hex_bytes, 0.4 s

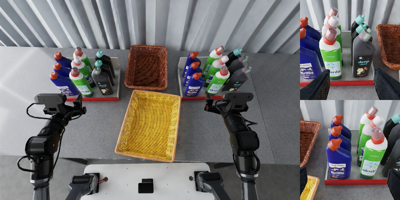R 283 595 307, 0 43 90, 100 -1 1, 97. L -301 596 295, 0 43 90, 100 0 1, 55. Camera 926, 1 90 44, 100 -1 0

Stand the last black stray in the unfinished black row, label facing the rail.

done
